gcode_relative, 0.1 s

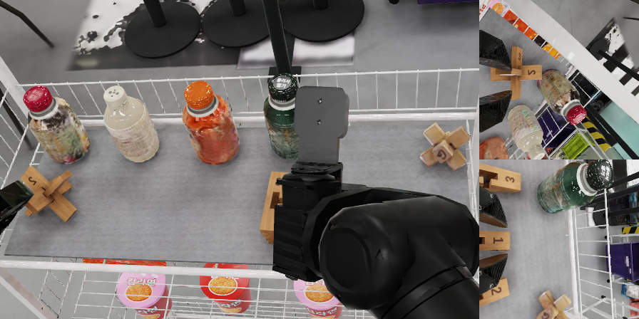R 585 -138 50, 64 -5 -77, -7 -100 0, 35. L 541 279 89, 80 -9 -59, 35 -73 59, 27. Camera 151 -202 733, 56 24 -79, 14 -97 -19

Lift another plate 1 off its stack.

T1 G91 G1 X-0.2 Y0.5 Z-1.1 A0.0 B-0.2 C0.0 S0.0
T2 G91 G1 X-3.0 Y-13.0 Z3.3 A-1.2 B-1.7 C-0.3 S27.6
